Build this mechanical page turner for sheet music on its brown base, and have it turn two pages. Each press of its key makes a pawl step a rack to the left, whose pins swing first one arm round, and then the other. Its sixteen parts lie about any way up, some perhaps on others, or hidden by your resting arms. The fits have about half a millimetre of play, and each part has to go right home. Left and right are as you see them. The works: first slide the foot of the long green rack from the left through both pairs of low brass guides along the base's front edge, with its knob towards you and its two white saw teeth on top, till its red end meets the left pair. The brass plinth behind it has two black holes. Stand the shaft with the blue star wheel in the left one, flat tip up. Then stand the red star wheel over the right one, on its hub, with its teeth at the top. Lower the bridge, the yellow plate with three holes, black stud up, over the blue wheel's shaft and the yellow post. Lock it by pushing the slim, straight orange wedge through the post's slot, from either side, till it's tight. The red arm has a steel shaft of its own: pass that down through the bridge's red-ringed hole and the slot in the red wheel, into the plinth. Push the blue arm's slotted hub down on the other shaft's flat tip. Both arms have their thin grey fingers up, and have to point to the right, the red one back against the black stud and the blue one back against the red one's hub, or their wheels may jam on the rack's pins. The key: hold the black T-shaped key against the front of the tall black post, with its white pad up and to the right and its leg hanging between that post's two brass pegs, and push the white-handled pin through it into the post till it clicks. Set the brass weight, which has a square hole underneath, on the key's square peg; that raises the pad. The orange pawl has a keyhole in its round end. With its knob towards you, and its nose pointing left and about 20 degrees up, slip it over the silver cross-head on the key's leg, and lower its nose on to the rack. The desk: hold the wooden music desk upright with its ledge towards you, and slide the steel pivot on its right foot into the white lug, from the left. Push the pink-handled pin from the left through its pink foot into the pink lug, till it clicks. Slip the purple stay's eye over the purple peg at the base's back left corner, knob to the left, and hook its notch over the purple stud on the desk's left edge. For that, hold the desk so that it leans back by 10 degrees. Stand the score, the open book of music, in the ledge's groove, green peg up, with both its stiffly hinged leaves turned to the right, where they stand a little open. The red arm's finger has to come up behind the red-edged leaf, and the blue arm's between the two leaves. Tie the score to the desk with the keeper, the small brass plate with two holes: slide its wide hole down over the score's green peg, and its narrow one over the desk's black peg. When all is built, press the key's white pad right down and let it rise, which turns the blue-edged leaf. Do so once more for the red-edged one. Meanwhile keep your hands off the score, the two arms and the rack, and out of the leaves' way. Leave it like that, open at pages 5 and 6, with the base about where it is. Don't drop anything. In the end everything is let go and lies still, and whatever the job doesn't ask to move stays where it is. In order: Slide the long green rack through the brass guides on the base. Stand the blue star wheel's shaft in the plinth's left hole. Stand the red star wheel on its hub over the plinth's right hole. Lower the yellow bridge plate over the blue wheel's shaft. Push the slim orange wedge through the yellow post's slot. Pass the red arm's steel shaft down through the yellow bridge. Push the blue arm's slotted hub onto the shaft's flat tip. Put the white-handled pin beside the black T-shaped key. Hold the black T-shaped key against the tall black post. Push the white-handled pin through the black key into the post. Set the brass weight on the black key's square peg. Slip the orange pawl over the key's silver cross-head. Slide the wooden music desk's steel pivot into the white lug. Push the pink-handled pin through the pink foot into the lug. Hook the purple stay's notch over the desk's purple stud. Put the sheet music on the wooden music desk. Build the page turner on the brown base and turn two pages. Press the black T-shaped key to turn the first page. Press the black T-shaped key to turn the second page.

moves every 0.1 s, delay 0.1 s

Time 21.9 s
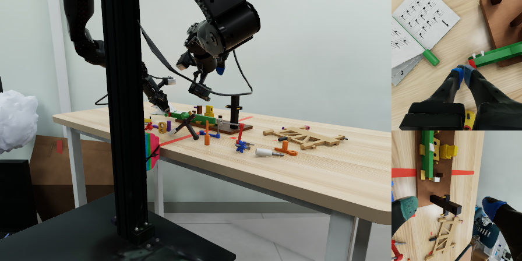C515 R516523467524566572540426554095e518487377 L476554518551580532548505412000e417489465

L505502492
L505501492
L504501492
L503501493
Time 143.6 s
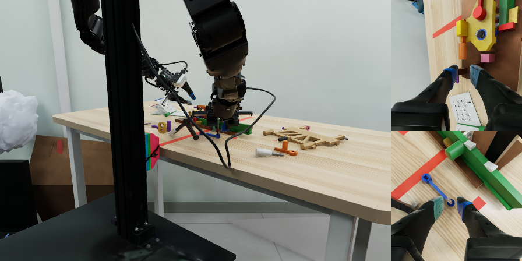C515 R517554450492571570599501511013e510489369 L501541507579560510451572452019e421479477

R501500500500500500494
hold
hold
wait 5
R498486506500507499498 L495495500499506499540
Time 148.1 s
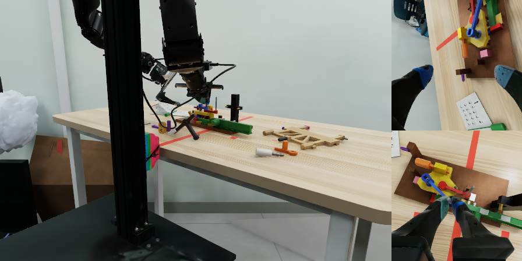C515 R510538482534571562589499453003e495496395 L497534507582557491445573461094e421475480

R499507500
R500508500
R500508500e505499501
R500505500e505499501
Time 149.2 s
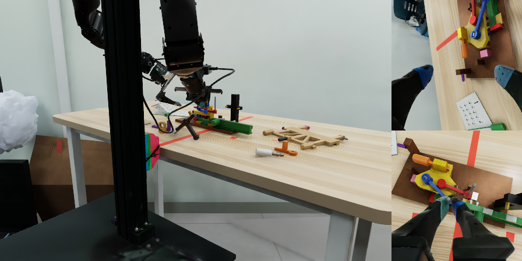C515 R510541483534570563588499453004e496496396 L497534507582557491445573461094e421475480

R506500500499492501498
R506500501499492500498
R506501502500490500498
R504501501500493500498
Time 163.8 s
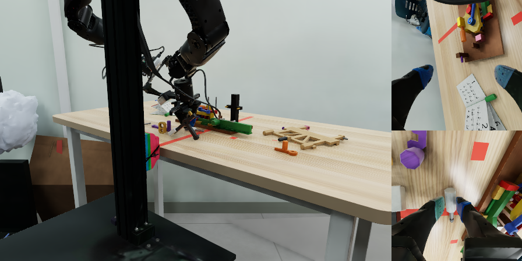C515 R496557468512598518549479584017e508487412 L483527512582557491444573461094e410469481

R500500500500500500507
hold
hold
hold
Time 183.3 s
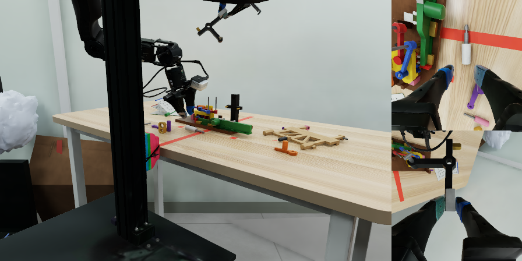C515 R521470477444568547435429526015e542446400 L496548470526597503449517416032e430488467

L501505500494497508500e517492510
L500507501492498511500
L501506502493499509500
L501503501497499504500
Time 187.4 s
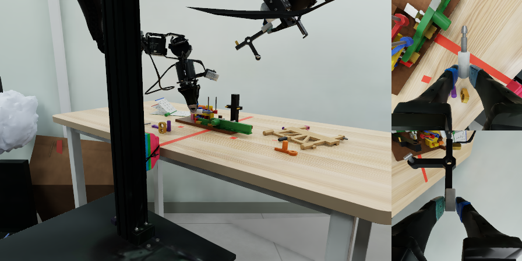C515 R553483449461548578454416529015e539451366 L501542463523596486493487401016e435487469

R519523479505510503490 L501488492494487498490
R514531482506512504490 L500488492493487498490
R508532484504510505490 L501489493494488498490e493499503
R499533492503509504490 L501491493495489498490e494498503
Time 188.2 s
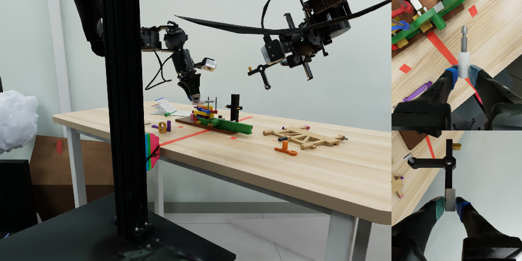C515 R557506442483533593469409527015e535456361 L503534458534592483526473407016e431488467

R476529513505507504490 L508493490494488497490
R475528514505506504490 L510495489494487497490
R475527515505506504490 L512497489493487497490e503505491
R477524512503505504490 L512498490494489497490e503505491
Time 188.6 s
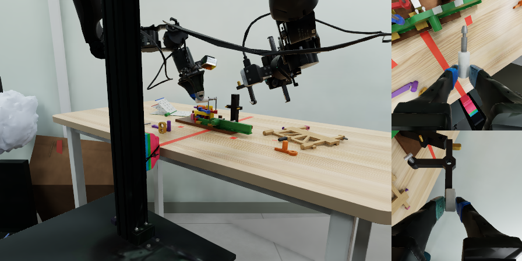C515 R549516448493525596475406523015e532464363 L507532454541589482541465416016e432490464

R480520510503504503490 L510500492495489498490
R485516509504505502490e487522503 L510501492495489498490
R486515508503504502490e486522502 L509501494495491498490
R490511507502504502490 L507502496496492499490
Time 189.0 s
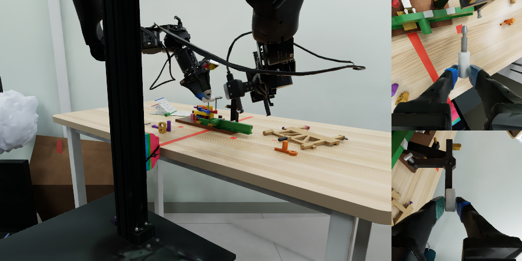C515 R542523451498521598479404520015e529471365 L512531451547587482550458424016e433492460

R495507504501503502490 L504502497498495500490e503505487
R495505504 L503502497497495500490e502506485
R495506504 L503502497496494500490
R494507506501501501490 L503502497497493500490
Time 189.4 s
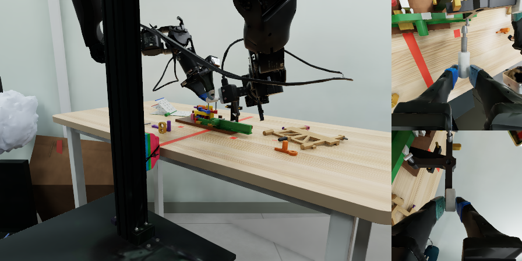C515 R541525453500520598480404520015e527475366 L514532450549586484555455429016e434494456

R494507506e489513502 L504502498497493499490
R494506505501501501490e489513501 L504502498497494499490
R496506504 L503502498497494499490
R496505502 L502501498497496499490
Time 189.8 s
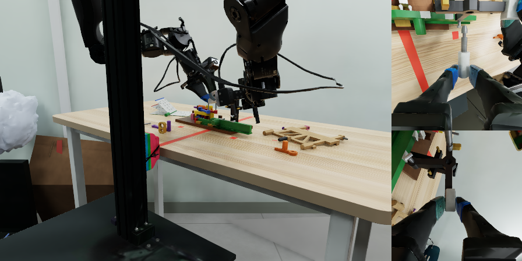C515 R540527455502518598481404518015e524478367 L515532450551585485560452435016e435495453

R498502502 L500502499e501502491
R498501501 Le501502493
R498500501 L499501498
R498500501 L498501498
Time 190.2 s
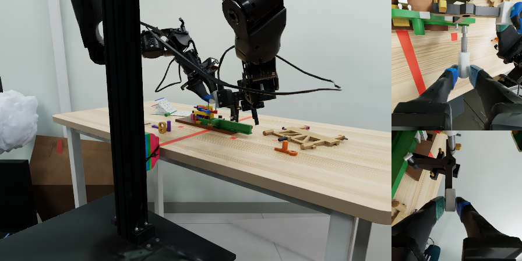C515 R539528455502519598482404519015e524479368 L516532450553584485561451438016e435496451

R498501501 L499501499
R498501501
hold
hold
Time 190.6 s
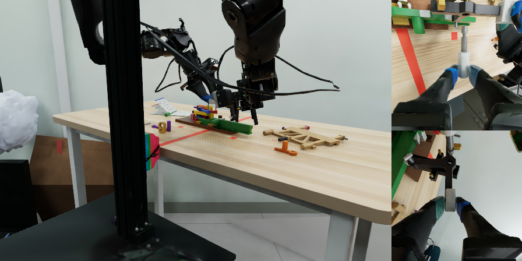C515 R539528455502518598482403518015e524479368 L516532449552584485561451438016e435496451

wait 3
R501500502 L502500502501500501490
R502500505 L504500504502500502490
R502499504 L504499503
R504498505 L505498505
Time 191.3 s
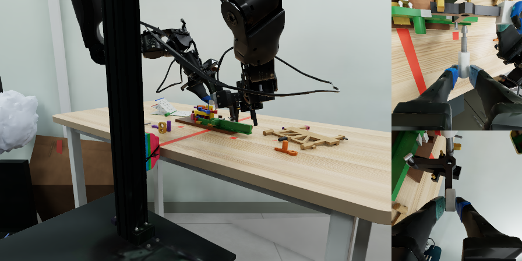C515 R539528456502519598482403519015e523480368 L516533450551585485562452438016e436495451

R505498505 L505499505
R504498504e495505501 L505499504
R505498504e494506501 L506498504501501500490
R506499504 L506498506502501501490
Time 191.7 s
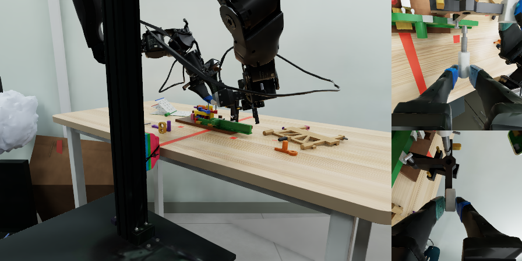C515 R540527458502518598482403518015e523481369 L517533451550585486563453438016e438495452

R504500502 L505497505
R502500501 L503498502e503500497
R501498502 Le502501496
R501498502
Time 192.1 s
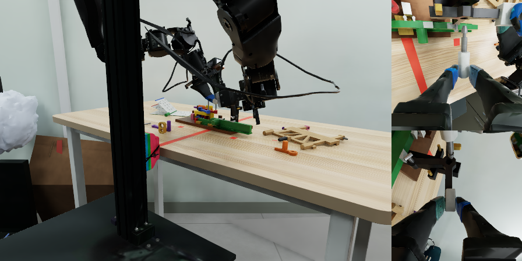C515 R541528458502519598482403519015e522482370 L519532452549586487562455436016e440495452

R501498501
R501498501
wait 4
R501499501501500501490
R502497502
R501497502
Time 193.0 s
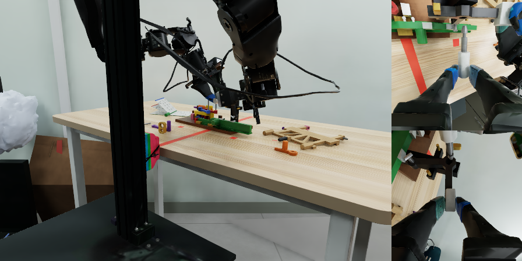C515 R541528458502519598483403519015e522482370 L519532452550586487562454437016e440495452

hold
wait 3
L502500502499499500490
L504500504498499499490
L505499504
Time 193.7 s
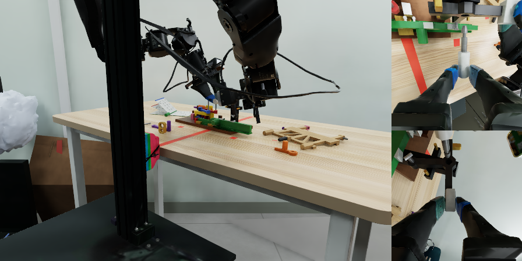C515 R541527459501518598483403518015e522482370 L519533453549586486563454437016e440495452

L504498502
L504497501
L503497501
L503497501
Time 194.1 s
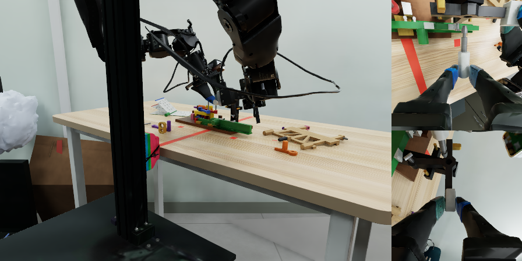C515 R541527459501518598483403518015e522482370 L519533453549586486563454438016e440494452

L502497501
L502498501
hold
hold
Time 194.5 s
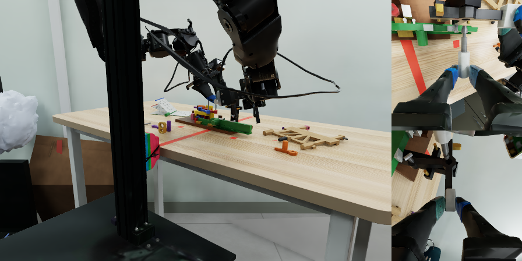C515 R541527459501518598483403518015e522482370 L520533453550586486563453438016e441494452

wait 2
L500500501
L501499501500501501490
L503499503
L504499504
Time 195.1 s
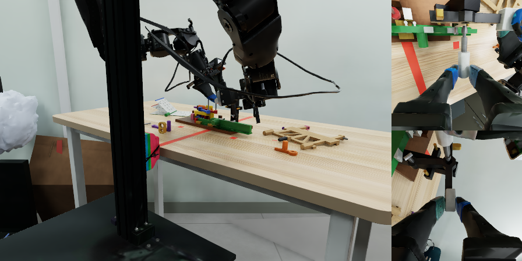C515 R541527459501518598483403518015e522482370 L521532455550586486563454437016e442494452

L504501504
L504501504
L503500503
L503500503
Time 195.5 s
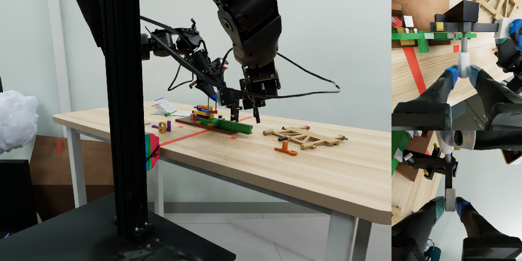C515 R541527459501518598483403518015e522482370 L522532456549586486563454437016e444493453

L504500505
L504500504
L504500504
L505501504
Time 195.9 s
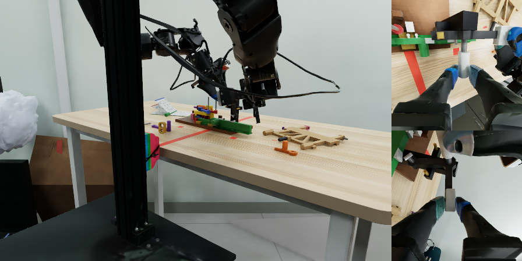C515 R541527459501518598483403518015e522482370 L524532458549586486563454437016e445492454

L504501504e502496508
L503501504e501496509
L504501506
L504501505
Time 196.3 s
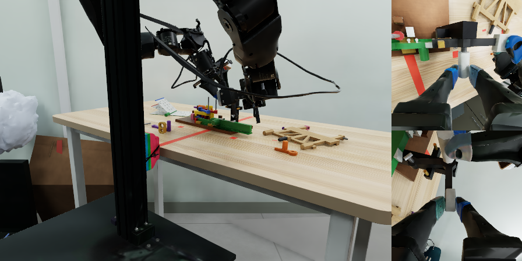C515 R541527459501518598483403518015e522482370 L526532459549586485563453438016e447491457

L504500505
L504500506
L504501505
L505501505
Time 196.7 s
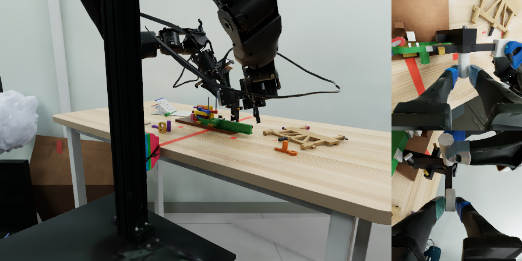C515 R542527459502518598483403518015e522482370 L527532460549586484563453438016e448490457

L500500500500500500490
L500500500
hold
hold
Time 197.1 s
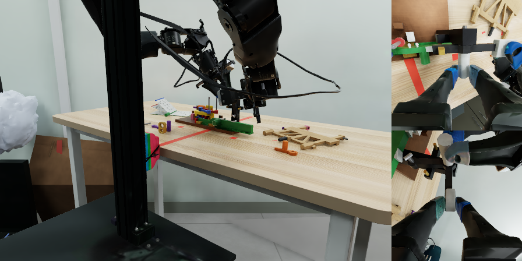C515 R542527459503518598483403518015e522482370 L527532460548586483563453438016e449490458

L500501501500500500514
L500501501500500500506
hold
hold
hold
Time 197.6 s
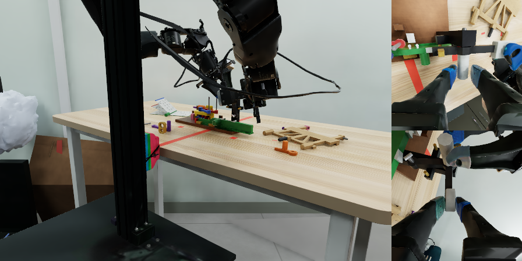C515 R542527459502518598483403518015e522482370 L527532460549586484562453438022e449490458

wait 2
L496495501
L493490502
L491485504
L489483505
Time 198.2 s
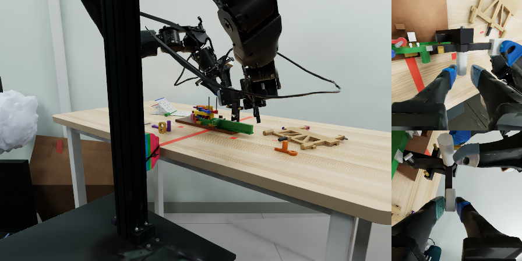C515 R542527459502518598483403518015e522482370 L526530461549586483562452438022e448490458

R501503500504498504490 L493489504
R502507500508496508490e490514517 L497496502
R502508500510498509490e486518522
R502507500511501510490 L498500501
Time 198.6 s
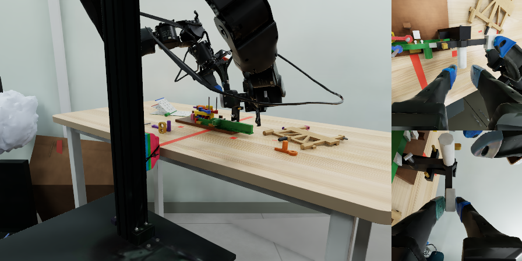C515 R542529459497509600492401509015e520485375 L524526462550585483562452437022e446490460

R501506499506501506514 L498501501
R501502500502502502509 L498501501
R502500500500501500506
R503500500
